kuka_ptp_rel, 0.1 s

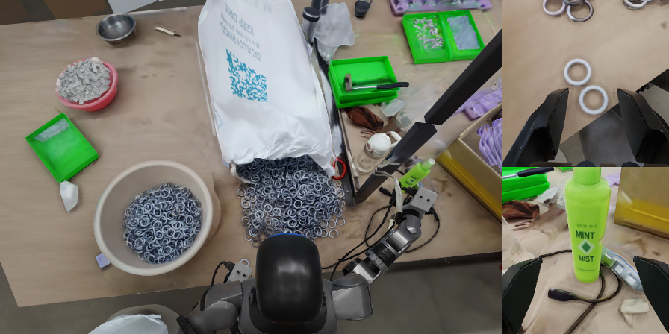R joints -28 -17 -55 7 -8 36 27, 314 -421 131, 84 -39 -37, -43 -90 -3, 80. L joints 44 47 -28 -48 -13 28 19, 78 102 28, 56 -30 -77, -48 -88 -1, 43. Camera -6 60 1084, 39 2 -92, 0 -100 -2

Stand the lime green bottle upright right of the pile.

R: PTP_REL {A1 -3.14, A2 -2.42, A3 0.30, A4 8.17, A5 -0.36, A6 -3.83, A7 -1.90}
R: GRIP(81.8)
L: PTP_REL {A1 -0.57, A2 -0.10, A3 -0.06, A4 1.35, A5 -0.06, A6 -0.70, A7 -0.25}
L: GRIP(44.2)
